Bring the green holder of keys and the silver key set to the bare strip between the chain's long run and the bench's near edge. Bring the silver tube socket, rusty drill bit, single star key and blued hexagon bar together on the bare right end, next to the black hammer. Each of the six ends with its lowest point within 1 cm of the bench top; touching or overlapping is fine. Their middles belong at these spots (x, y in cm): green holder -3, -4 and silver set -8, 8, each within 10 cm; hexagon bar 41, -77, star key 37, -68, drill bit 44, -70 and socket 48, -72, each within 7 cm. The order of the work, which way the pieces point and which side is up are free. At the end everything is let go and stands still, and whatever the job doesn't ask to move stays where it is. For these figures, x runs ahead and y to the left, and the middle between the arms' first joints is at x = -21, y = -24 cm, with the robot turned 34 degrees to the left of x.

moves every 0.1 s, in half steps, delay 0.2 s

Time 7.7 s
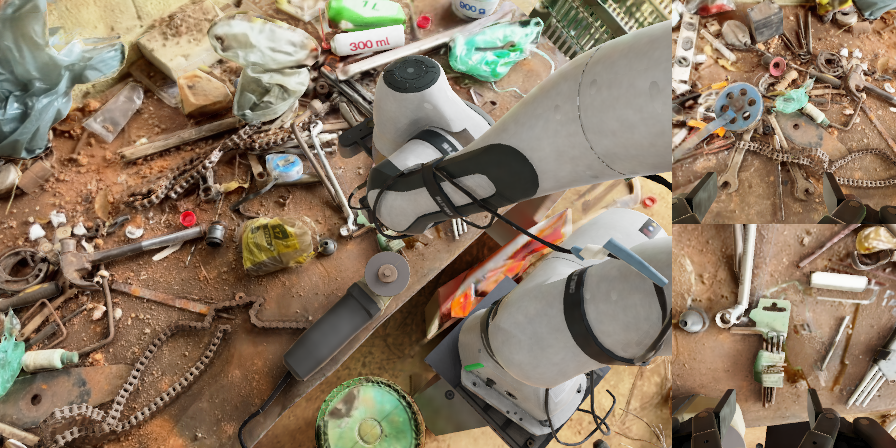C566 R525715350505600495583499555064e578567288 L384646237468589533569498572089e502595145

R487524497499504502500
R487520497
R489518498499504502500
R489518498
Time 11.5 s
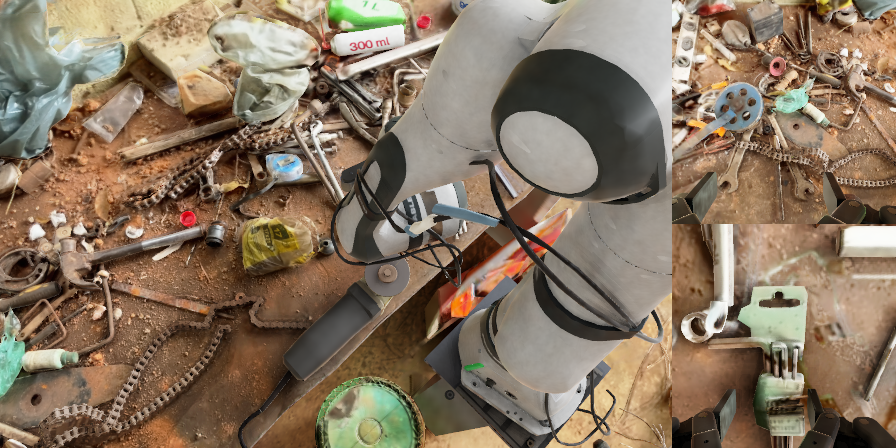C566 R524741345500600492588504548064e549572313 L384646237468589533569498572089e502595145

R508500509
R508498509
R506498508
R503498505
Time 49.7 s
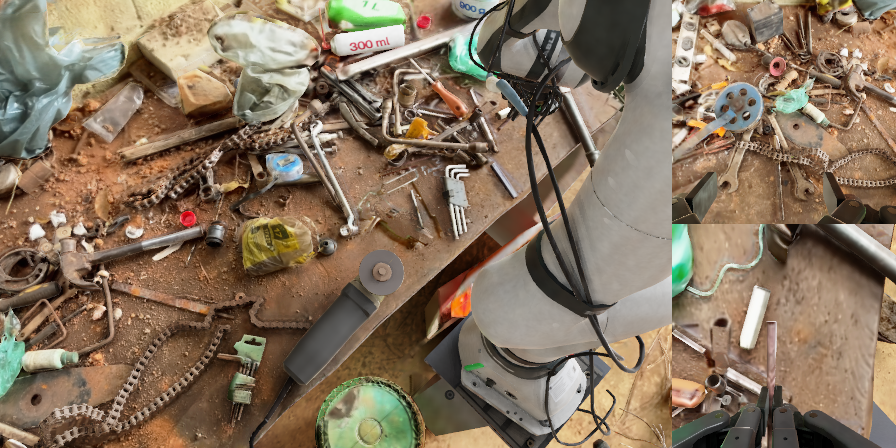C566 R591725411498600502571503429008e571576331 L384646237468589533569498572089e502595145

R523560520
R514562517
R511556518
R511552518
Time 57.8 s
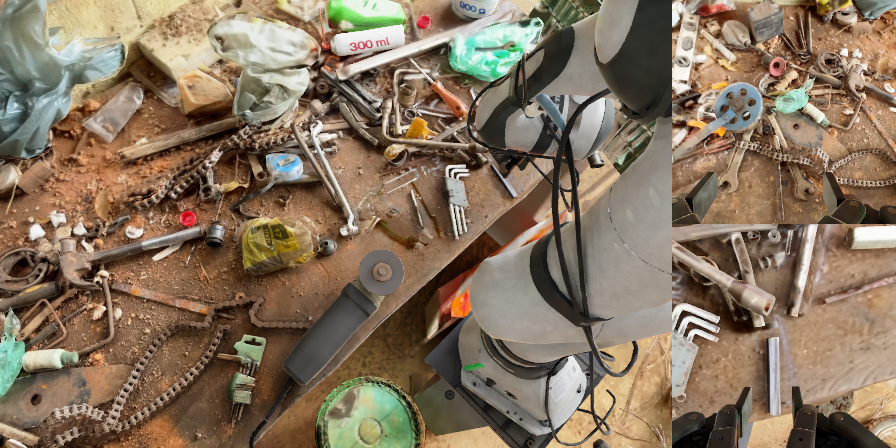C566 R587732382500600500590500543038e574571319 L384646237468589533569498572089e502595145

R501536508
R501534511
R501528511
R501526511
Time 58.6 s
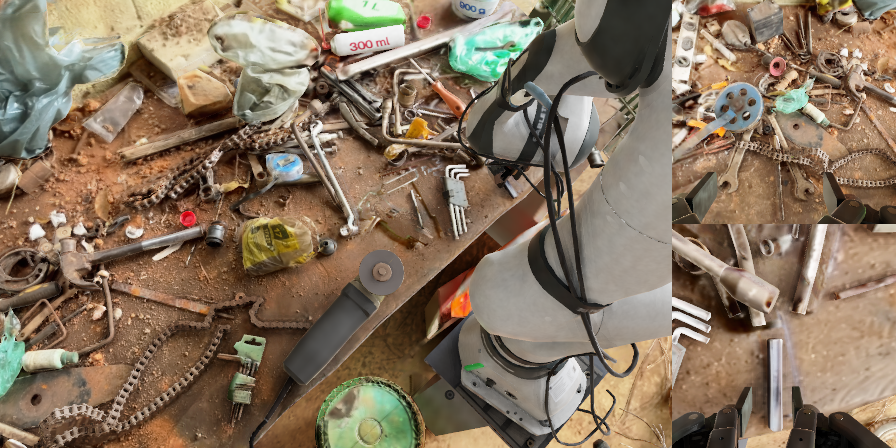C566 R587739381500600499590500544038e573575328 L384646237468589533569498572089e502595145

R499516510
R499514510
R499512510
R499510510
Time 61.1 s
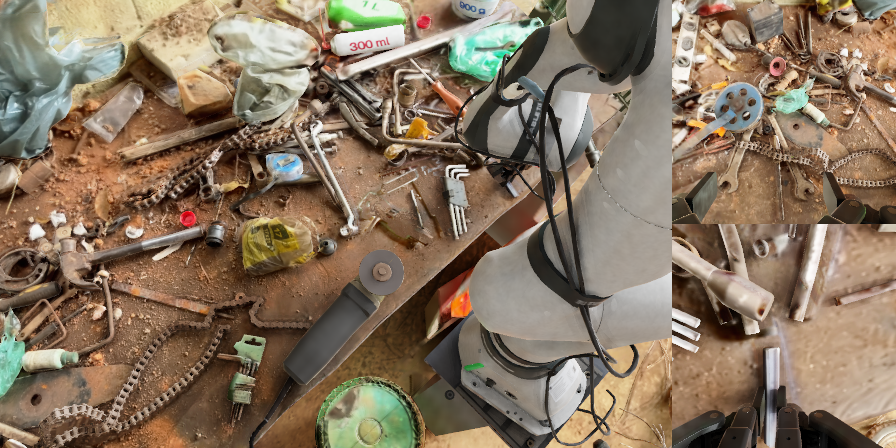C566 R588743383500600499589501545014e573577333 L384646237468589533569498572089e502595145

R498458499500500500487
R501432498
R504412498
R519412511
R533418523500506500490
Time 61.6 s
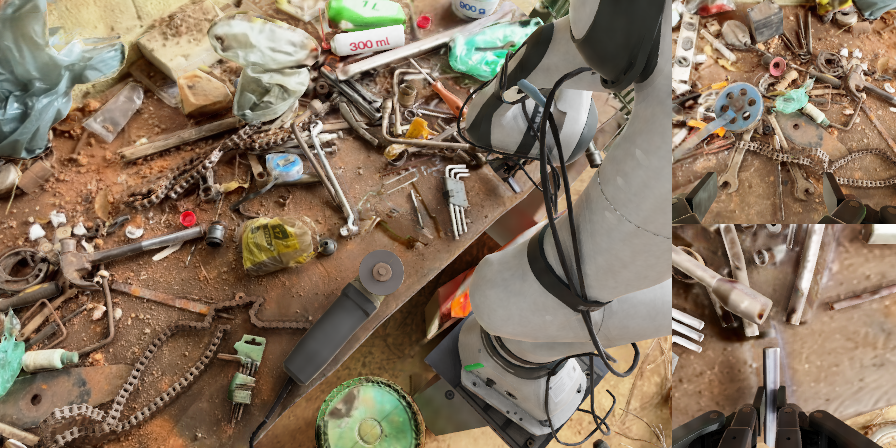C566 R588738384500600499589500546014e573575328 L384646237468589533569498572089e502595145

R550440537500506500490
R560462549498508499490
R571482559497506497490
R579496565496504499490
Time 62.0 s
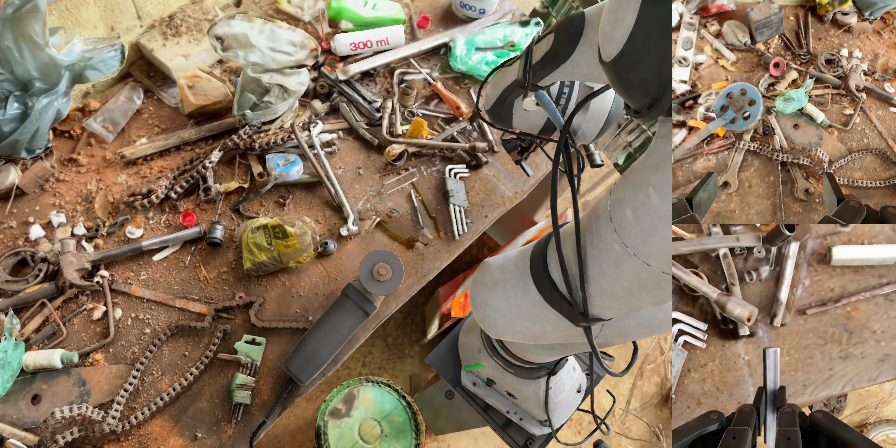C566 R592727388499600501590500544014e575571318 L384646237468589533569498572089e502595145

R584508568494502498490
R586516569493504499490
R585528570493504499490
R583534572493502499490
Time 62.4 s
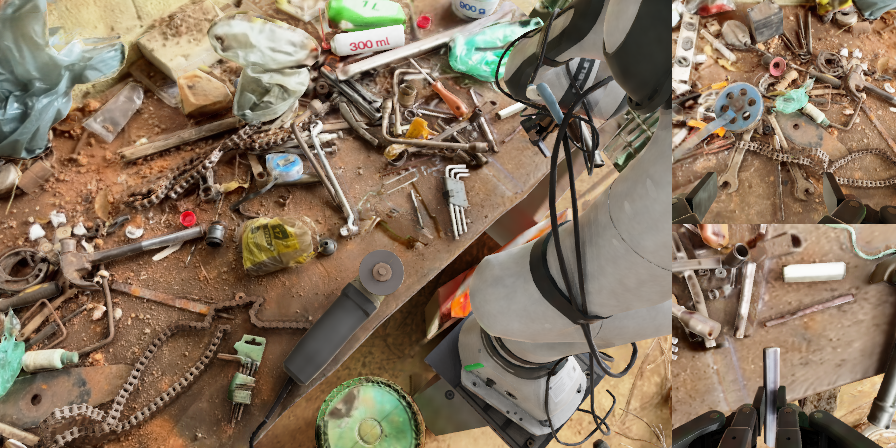C566 R601723397499600502591500542014e576572320 L384646237468589533569498572089e502595145

R577550569494502500490
R571564564494502500490
R552560547
R535570533494500500490
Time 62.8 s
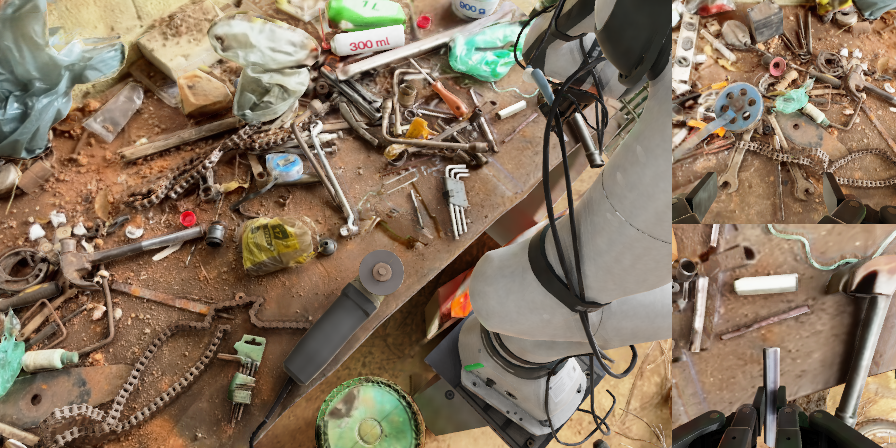C566 R611724406500600502592500540014e578575329 L384646237468589533569498572089e502595145

R520572523
R511570518
R511562518
R513556516
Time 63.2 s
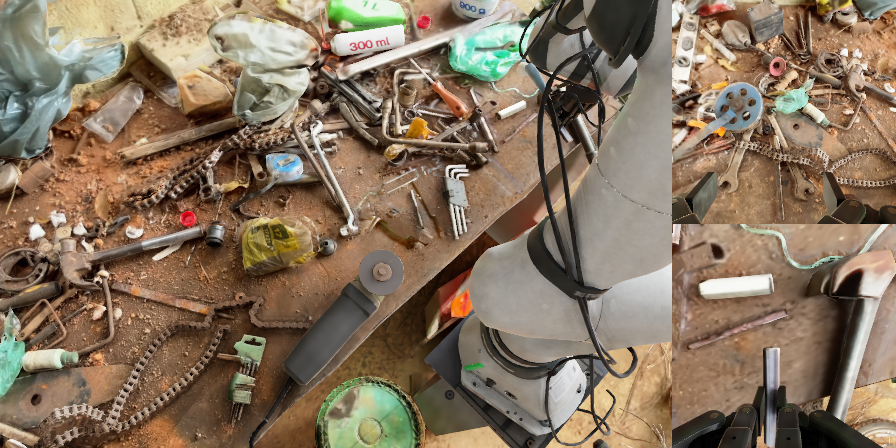C566 R615731409499600499592501540014e579580337 L384646237468589533569498572089e502595145

R514550515
R512546513
R511542512
R511538512
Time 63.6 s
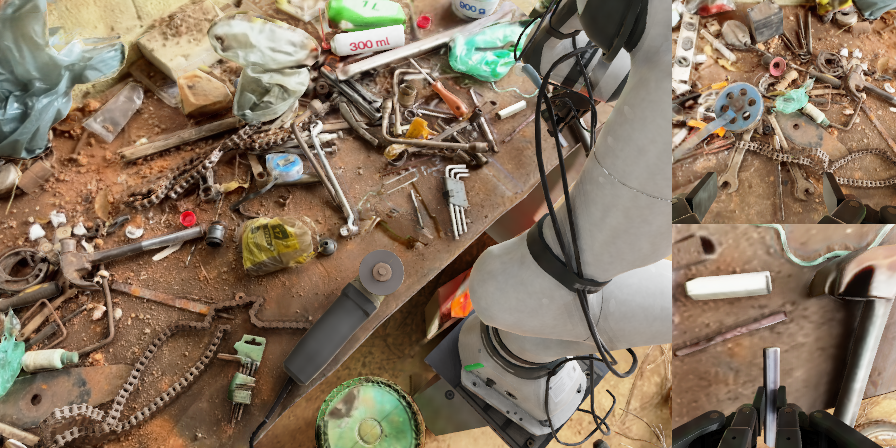C566 R615737409499600499592501540014e580583341 L384646237468589533569498572089e502595145

R509538511
R509540511
R509536511
R509532511
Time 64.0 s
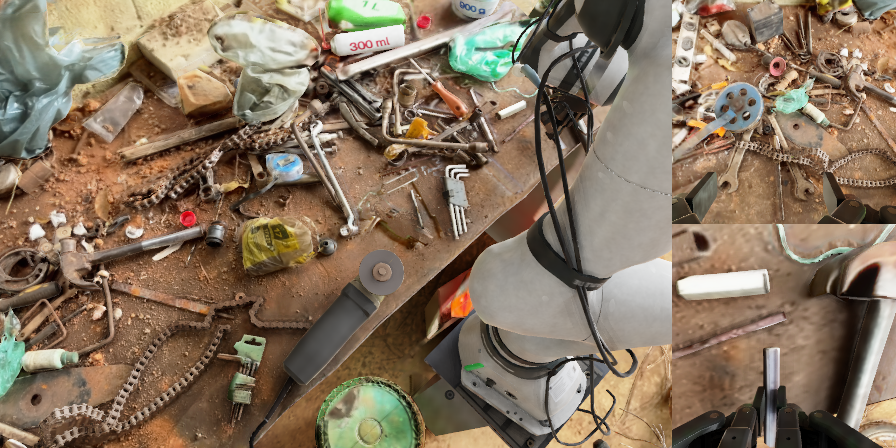C566 R616739410499600499592501540014e580585343 L384646237468589533569498572089e502595145

R511528509
R509524511
R509520508
R508516507
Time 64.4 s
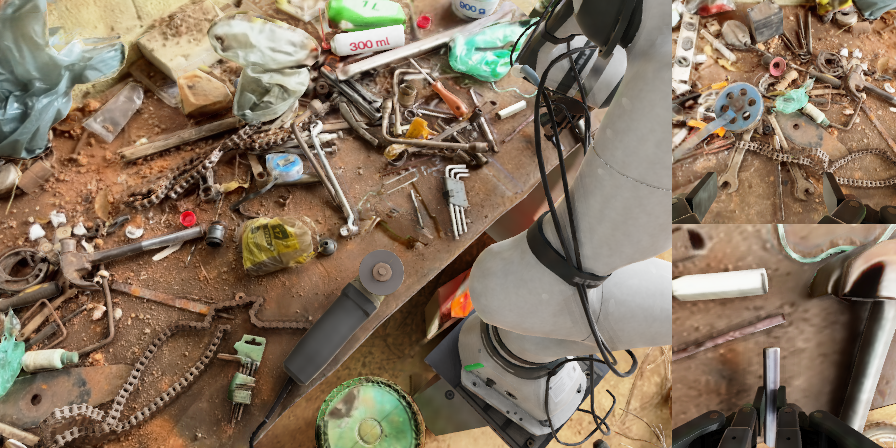C566 R616741410499600499592501540014e581586345 L384646237468589533569498572089e502595145

R505508504
hold
hold
R497496497
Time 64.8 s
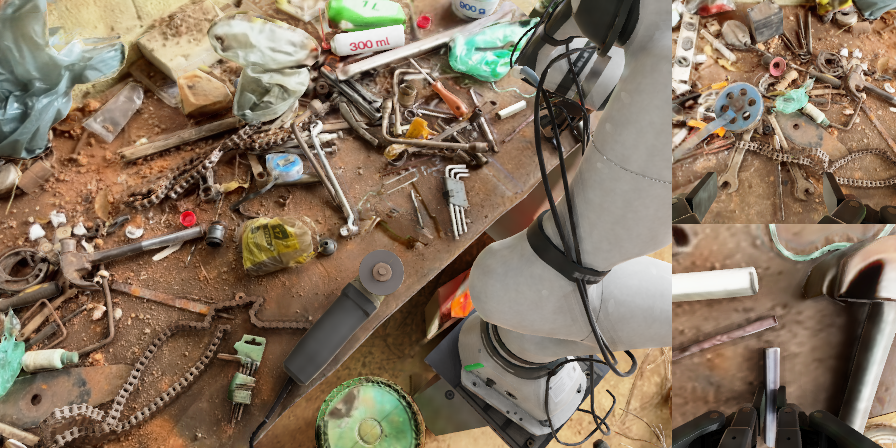C566 R617744411500600499592501540014e582588347 L384646237468589533569498572089e502595145

R497496497
R497496497
R498496496
R498496496
R498496496
R498496496
R498496496
R498496496500500500516
R498496496500500500516
R498472496500500500516
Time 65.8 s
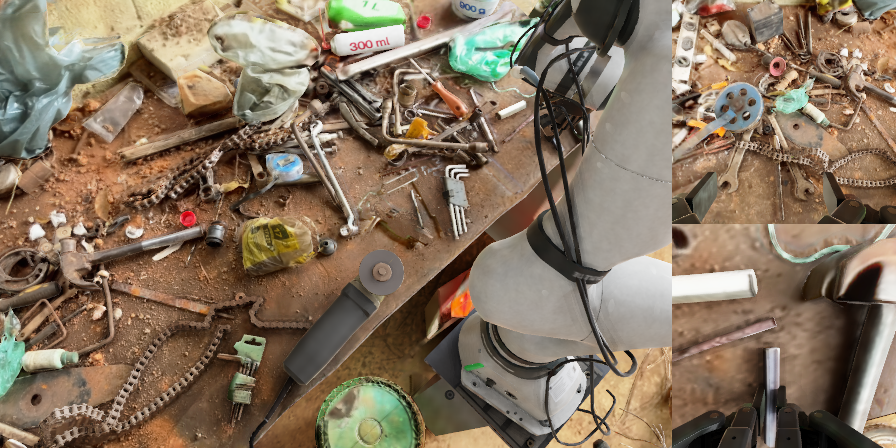C566 R617744411500600499592501540014e582588347 L384646237468589533569498572089e502595145

R498448496500500500508
R494422492
R487406484
R468410467496502499500
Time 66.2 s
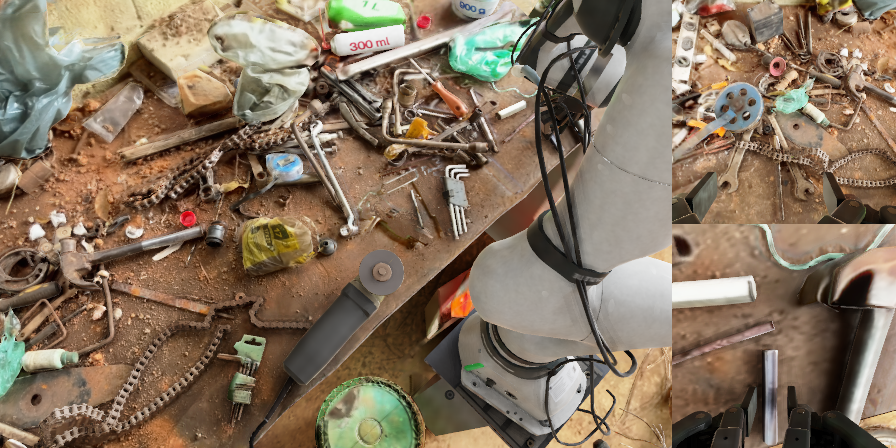C566 R617741413500600501592500540030e581586345 L384646237468589533569498572089e502595145

R448422453494506498500
R429446439494508498500
R418464432494508498500
R415478430494508498500
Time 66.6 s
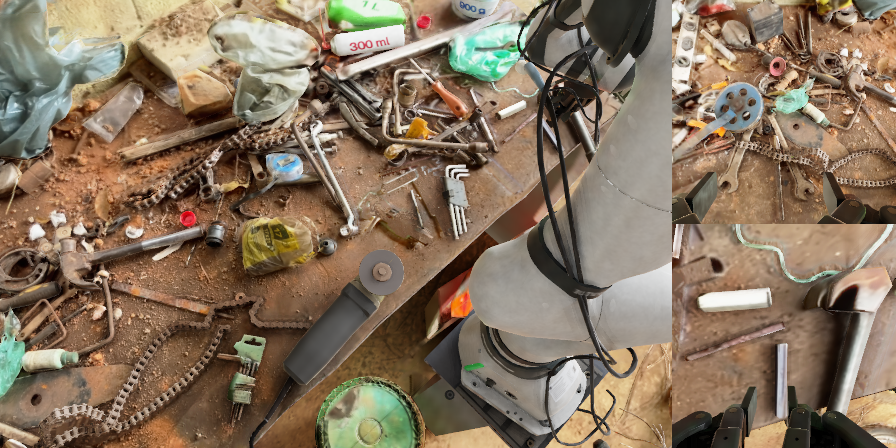C566 R613729411499600501592500540030e579580336 L384646237468589533569498572089e502595145

R417486431496508499500
R421490435497510497500
R424492437498510496500
R426492442501510496500
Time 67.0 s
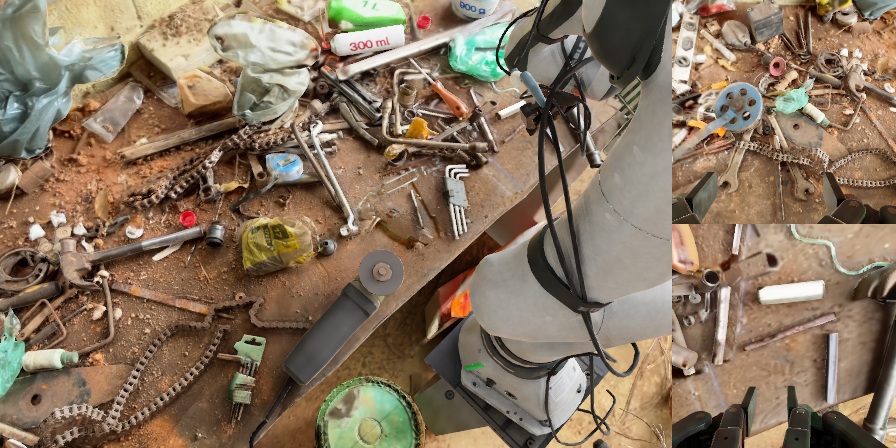C566 R600726403498600499593502538030e575575328 L384646237468589533569498572089e502595145

R425492443501510496500
R422492443501510496500
R421492445501510496500
R419492446503510497500
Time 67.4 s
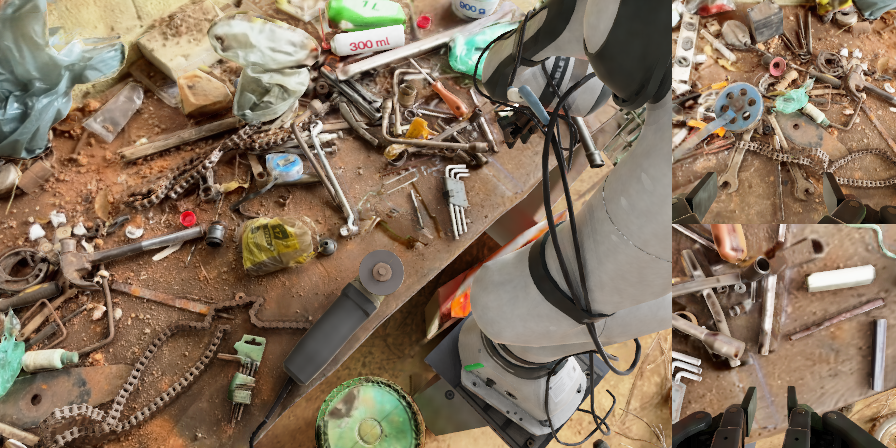C566 R589726395498600498594502534030e573572322 L384646237468589533569498572089e502595145

R418492448503510497500
R418492448503510497500
R418492448503510497500
R417492449503510497500
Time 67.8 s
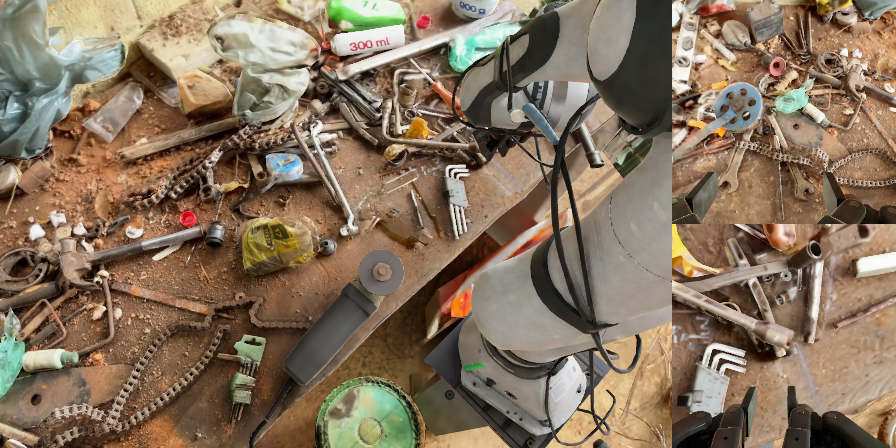C566 R576726387499600498595502531030e571570316 L384646237468589533569498572089e502595145

R418492451504510498500
R418492451504510498500
R418492451504510498500
R420494449503510497500
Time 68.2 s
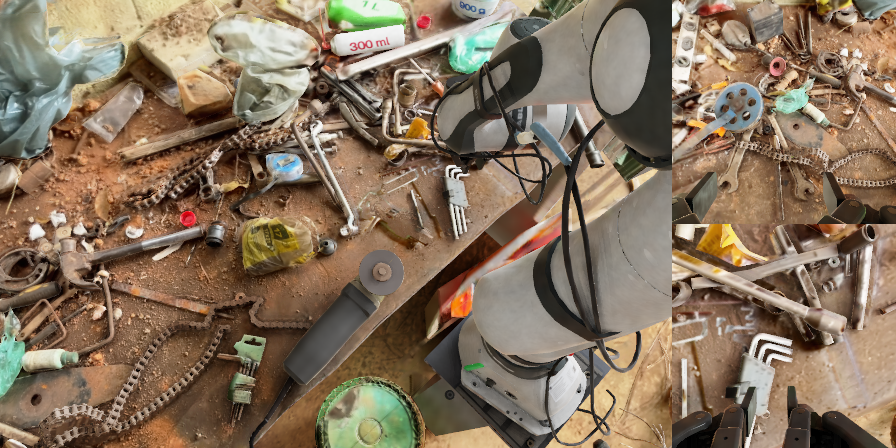C566 R564726380499600498596502528030e570569310 L384646237468589533569498572089e502595145

R423496452503510497500
R442496466503508497500
R451498471503506500500
R459500478503506500500
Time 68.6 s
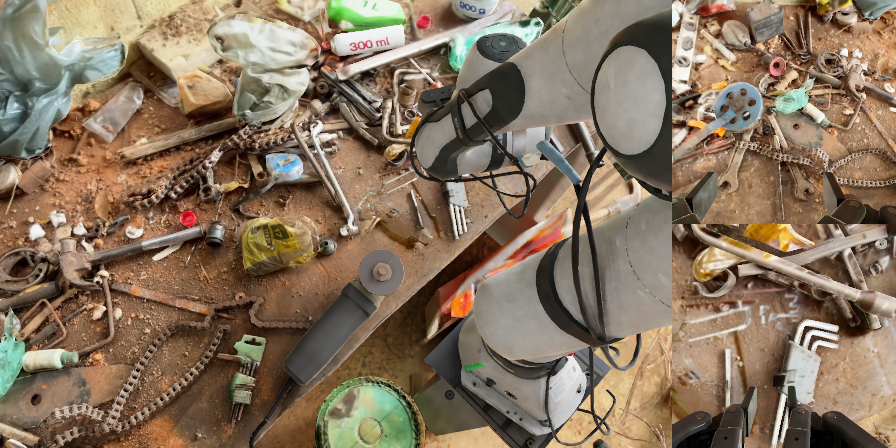C566 R552726373499600498597501525030e569568306 L384646237468589533569498572089e502595145

R461502477503506500500
R462502480501506498500
R468500483501506498500
R472502486501506498500
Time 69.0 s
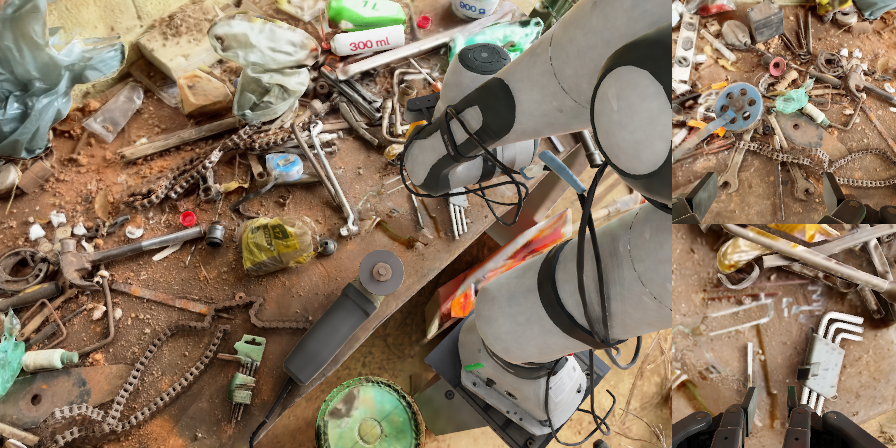C566 R547726369500600498597501524030e568568304 L384646237468589533569498572089e502595145

R477504490503506500500
R478508492502506501500
R479510490502506501500
R478512489500506500500
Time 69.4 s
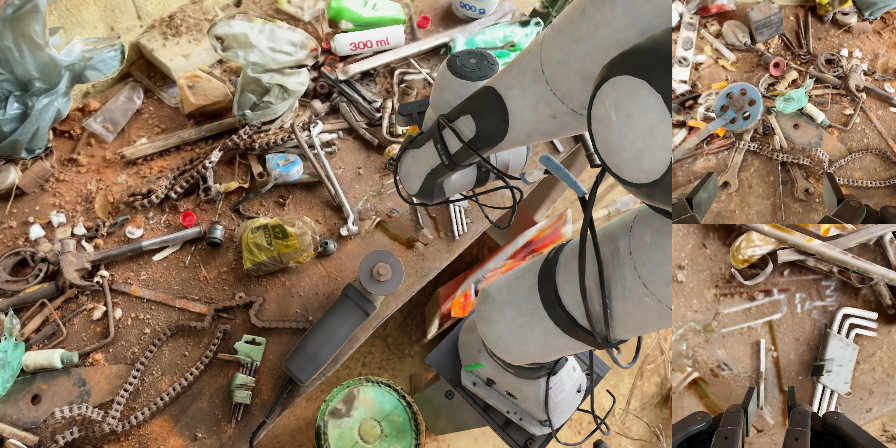C566 R544727367500600499597500524030e567568304 L384646237468589533569498572089e502595145

R479512490500506500500
R481510494500506500500
R486510498
R490510499
